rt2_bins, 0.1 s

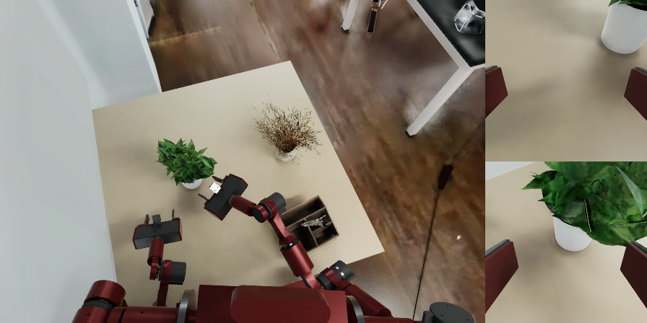R 480 207 144, 50 67 -55, 83 -55 9, 80. L 372 384 107, 76 18 -62, 23 -97 0, 92. Camera 21 55 1321, 44 2 -90, 4 -100 0

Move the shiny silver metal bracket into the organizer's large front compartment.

0 120 114 140 121 126 137 53 128 128 128 128 128 128 0
